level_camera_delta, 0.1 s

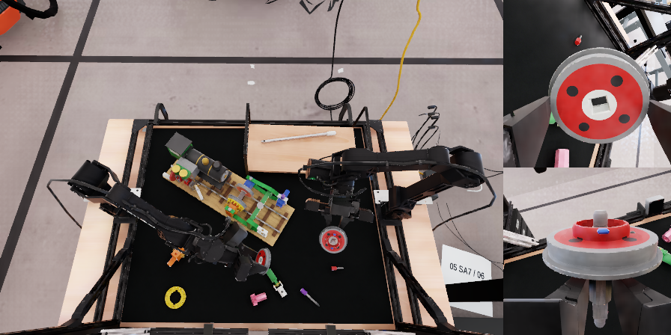R 221 849 177, -16 49 -86, -96 12 25, 16. L 12 888 114, 88 45 -13, 28 -74 -61, 68. Camera 1043, -1 91 41, 100 1 0

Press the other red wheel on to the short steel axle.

R500499498501497506484 L507498505501501495488
